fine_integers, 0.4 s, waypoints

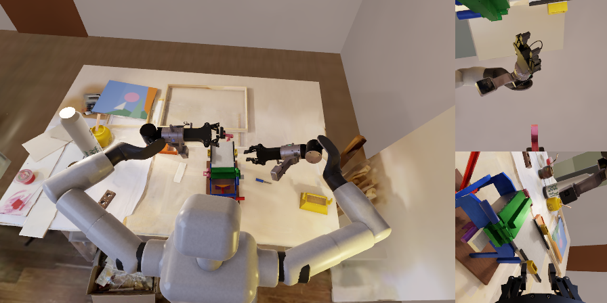R 438 -108 221, 10 92 -39, 37 33 87, 29. L 417 1 373, 6 -100 3, 99 7 11, 10. Camera -195 -36 1152, 57 1 -82, 6 -100 3
43804,-10775,22062,-5583,-24551,-16640,2937,41666,91,37341,11898,11395,-10951,996

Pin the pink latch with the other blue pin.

44003,-12239,18671,486,-28360,-16399,2992,41652,76,37333,11900,11396,-10947,0
